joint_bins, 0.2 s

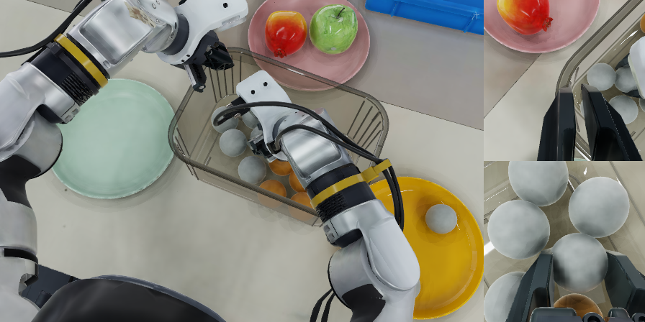R joints -74 -14 53 39 35 61 27, 363 28 18, 24 39 -89, 83 -56 -2, 33. L joints -83 45 -60 36 -50 52 -43, 414 97 122, 39 -46 -80, -75 -66 1, 7. Camera 68 -43 695, 35 12 -93, 33 -94 0

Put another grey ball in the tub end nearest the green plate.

128 129 128 129 128 127 128 70 128 128 128 128 128 128 128 0
